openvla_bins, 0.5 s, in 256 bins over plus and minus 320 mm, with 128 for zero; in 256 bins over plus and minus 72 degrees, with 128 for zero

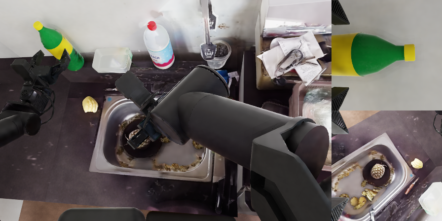R -51 47 765, -23 16 96, 68 -68 27, 103. L -440 -247 1069, 11 -85 52, 98 0 -21, 103. Camera 1115, -19 -35 -92

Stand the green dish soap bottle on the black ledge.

128 128 128 128 128 128 254 127 132 122 128 128 128 254
